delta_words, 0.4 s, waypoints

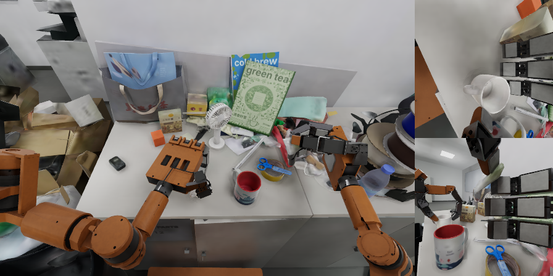R 251 422 403, -100 3 5, -5 -81 -59, 11, tips -134 -61 123, -116 -78 115, -87 -99 113, -67 -125 102. L -18 577 349, 13 98 -15, -44 19 88, 49, tips -132 57 131, -150 121 126, -117 141 128, -93 165 116. Base. Head 0 46. Camera 656, 1 72 69, 100 -1 0

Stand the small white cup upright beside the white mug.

R right 0 tipaway 0 close 2t500500500i499499500m500500500r500500500 L right 3 down 5 near 3 tipaway 0 close 1t499500500i500500501m500500500r501499500 B500500500 E500500
